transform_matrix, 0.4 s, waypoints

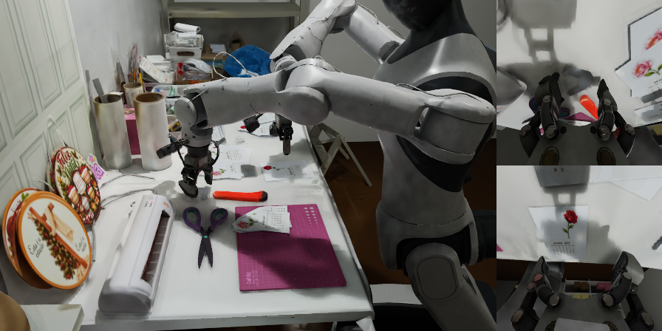R 356 -113 66, 1 0 -100, 30 -95 0, 121. L 571 87 16, 5 -2 -100, -47 -88 0, 66. Camera 278 1025 631, 14 -86 -49, -99 -16 0
right matrix: 0.953 0.304 0.006 0.356 0.304 -0.953 -0.003 -0.113 0.004 0.004 -1.000 0.066; gripper: 0.121
left matrix: 0.882 -0.469 0.050 0.571 -0.468 -0.883 -0.024 0.087 0.055 -0.002 -0.998 0.016; gripper: 0.066

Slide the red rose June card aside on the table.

right matrix: 0.950 0.314 0.001 0.351 0.314 -0.950 -0.002 -0.067 0.001 0.003 -1.000 0.040
left matrix: 0.882 -0.469 0.041 0.563 -0.468 -0.883 -0.027 0.108 0.049 0.005 -0.999 0.071; gripper: 0.068
